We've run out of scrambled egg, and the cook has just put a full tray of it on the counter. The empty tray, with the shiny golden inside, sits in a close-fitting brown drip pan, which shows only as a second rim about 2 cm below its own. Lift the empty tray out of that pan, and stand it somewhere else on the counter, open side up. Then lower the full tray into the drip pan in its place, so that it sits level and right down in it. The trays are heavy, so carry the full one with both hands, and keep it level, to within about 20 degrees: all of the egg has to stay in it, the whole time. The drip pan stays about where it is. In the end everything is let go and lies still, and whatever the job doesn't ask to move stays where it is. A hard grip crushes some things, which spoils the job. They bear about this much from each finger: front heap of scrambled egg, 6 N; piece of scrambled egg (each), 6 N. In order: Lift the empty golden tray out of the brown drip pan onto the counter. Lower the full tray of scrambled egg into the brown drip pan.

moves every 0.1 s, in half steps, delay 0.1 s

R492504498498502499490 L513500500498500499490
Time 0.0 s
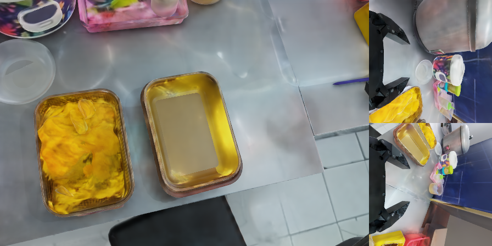C574 R624645319445558560573498568103e633625202 L403682288503558581600499498103e473638188

R486510498496502501490 L523498499497498497490
R480514496496502501491 L532500497497498497491
R480514496496504501495e518478482 L534500498497500497495e507500471
R478512495e525474478 L535502496e502496465
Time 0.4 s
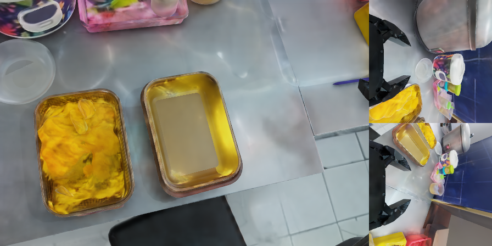C574 R621646319447559561575500566092e633624201 L408681288503559581600496499093e476639187

R480516490494502500500 L531502493494500498500
R480516492494502500500 L533504493494498498500
R483510495e515484492 L525500499
R485510495496502501490e521480492 L526502497497500497489e497496474
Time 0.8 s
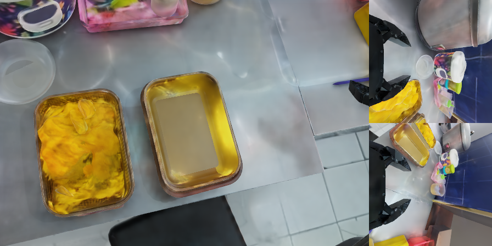C574 R618649318448561560576502565092e635621198 L413681287503561579600496500093e477638183

R483514493494502500490 L526502496495498496489e492494470
R479514494494502500491 L530500492494500498491
R478512495 L533500495
R480512496496502501500e516484495 L532500497497498497500
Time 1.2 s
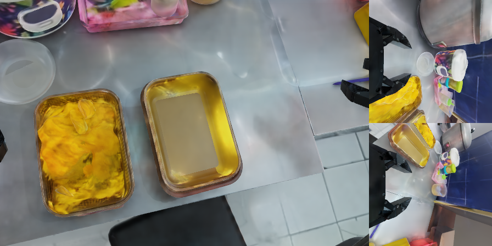C574 R615651317449563558577504564082e638619197 L418680287503563578600494501083e477638179

R480514496496504501500e521480494 L535502496495498496500e502496480
R481516492494502498500 L534500498e497494476
R478514491494502500500 L531502495496500499500
R478512495496502501490 L531502495495498496490
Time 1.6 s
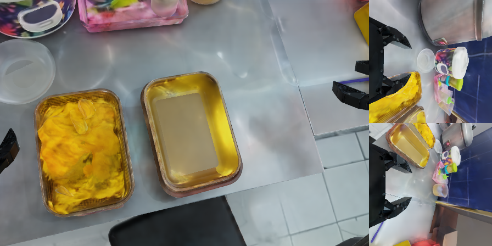C574 R612654316450565558579506561082e640617197 L425680287503565576600492502083e478638176

R478510497496502501490e514490502 L532500497495498496490
R478512497496504501492e518488501 L532500497497500497491e501496484
R481514492494502500500 L534500498497500497500e498494480
R480514492496502501500 L531502493
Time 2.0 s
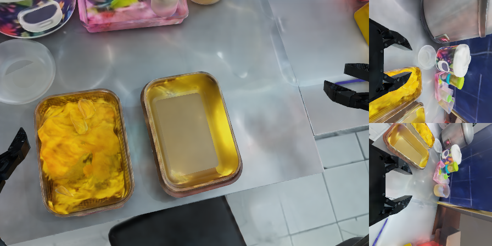C574 R608656316451566557580508559072e641616197 L430680287504567575599490503074e479638175

R478510495496502501500 L532500497496500499500
R478510497496502501500e510496507 L533502495495498496500
R477510499498502501500e515494507 L532500497
R481514494496502501490 L532500497497498497490e500496487
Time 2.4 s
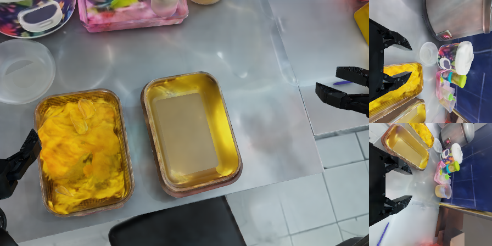C574 R605658316452568556582510557072e642616198 L436680286505569573599489504073e480637173

R479514494493502502490 L532502497497498497490e496496486
R478510497496504501492 L528502496496500499492
R475508499498504501500e506500508 L533502495495500496500
R476510497496502501500e510498507 L535502496
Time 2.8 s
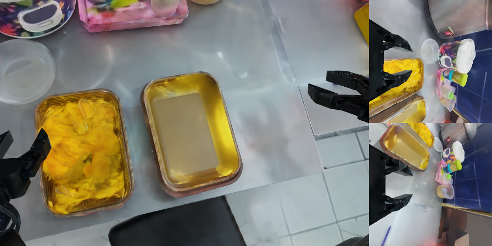C574 R601661315454569555583512554063e642617199 L442680285505570571599487506064e481637172

R481512494494500500500 L532500499496498499500
R478510495496502501500 L532502497
R478510497498504501500 L534498500497498497500e502498494
R478510497497504503491e502502507 L532502497497498495491e498498493
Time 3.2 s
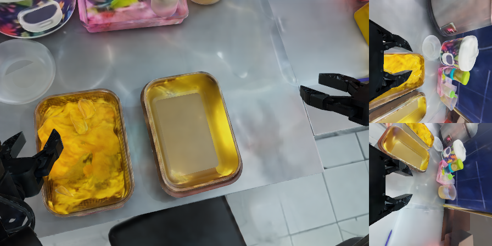C574 R597663314455571554584514552063e642618201 L449680285505572569599485508064e483637172

R478510497495502503491e507502511 L528502496497500497491
R482514497496502499493 L531502495494500498493
R480512496496502501500 L534500498497498497500
R476510495496502501500 L531498501499498498500
